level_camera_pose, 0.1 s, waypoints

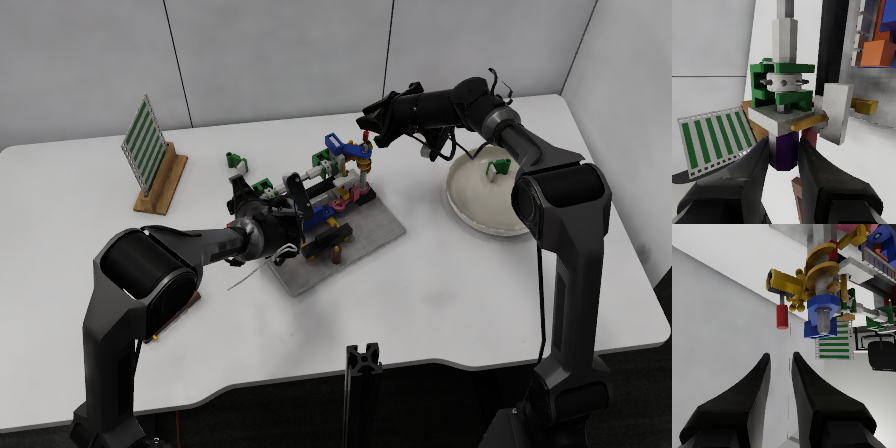R 59 851 811, -72 57 40, -48 2 -88, 18. L -158 927 669, -40 65 65, 36 76 -54, 24. Camera 1039, 0 82 57, 100 0 0
R515713453428557540452502412018 L460732417460565565536576446024

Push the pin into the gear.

R515716453430558541451502413000 L460732417461565565536576446000
